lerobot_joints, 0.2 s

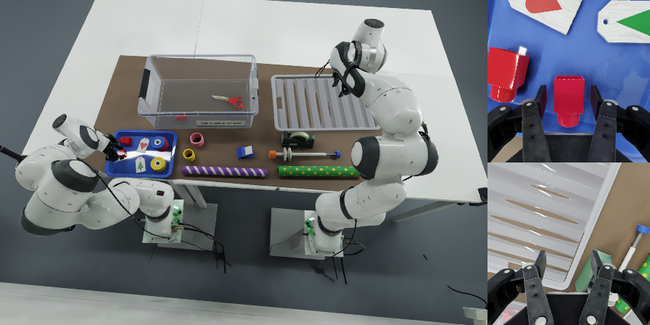R joints -4 -2 3 -107 0 106 67, 556 -397 248, 0 1 -100, -91 -41 0, 59. L joints -7 -29 57 -158 14 133 110, 250 645 26, 8 -24 -97, -95 -32 0, 53. Camera -240 -4 1171, 39 2 -92, 7 -100 1
{"right_j1.pos": -3.6, "right_j2.pos": -1.6, "right_j3.pos": 3.1, "right_j4.pos": -107.4, "right_j5.pos": 0.2, "right_j6.pos": 105.8, "right_j7.pos": 67.2, "right_grip.pos": 67, "left_j1.pos": -7.2, "left_j2.pos": -29.0, "left_j3.pos": 57.4, "left_j4.pos": -157.9, "left_j5.pos": 13.9, "left_j6.pos": 133.4, "left_j7.pos": 109.9, "left_grip.pos": 60}

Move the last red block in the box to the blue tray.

{"right_j1.pos": -3.6, "right_j2.pos": -1.6, "right_j3.pos": 3.1, "right_j4.pos": -107.4, "right_j5.pos": 0.2, "right_j6.pos": 105.8, "right_j7.pos": 67.2, "right_grip.pos": 67, "left_j1.pos": -6.9, "left_j2.pos": -29.5, "left_j3.pos": 57.0, "left_j4.pos": -158.2, "left_j5.pos": 14.0, "left_j6.pos": 133.2, "left_j7.pos": 109.5, "left_grip.pos": 61}
